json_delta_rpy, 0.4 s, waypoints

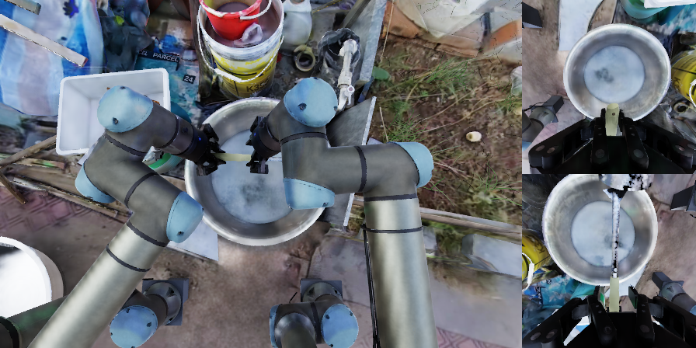R 488 -46 582, 0 34 -94, -100 -1 0, 56. L 485 39 561, 0 -37 -93, 100 0 0, 25. Camera 314 -74 1202, 19 0 -98, 0 -100 0

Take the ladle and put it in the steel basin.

{"right": {"position": {"x": -0.5, "y": 12.3, "z": -33.3}, "rotation": {"roll": 0.0, "pitch": 0.1, "yaw": 0.3}, "grip": 0.17}, "left": {"position": {"x": 0.0, "y": -0.2, "z": 0.0}, "grip": 0.00}}
